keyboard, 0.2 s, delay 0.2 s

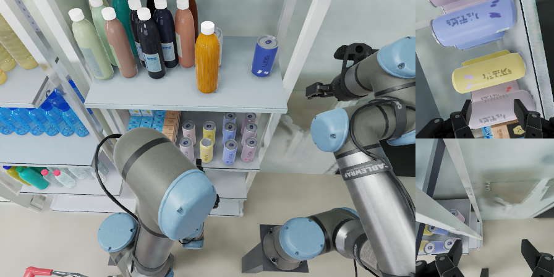R 362 557 501, 1 87 49, 100 2 -5, 88. L -40 906 442, 3 0 100, -25 97 1, 67. Camera 983, 1 85 53, 100 -1 0

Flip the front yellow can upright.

L> d11 w3 i1 j22
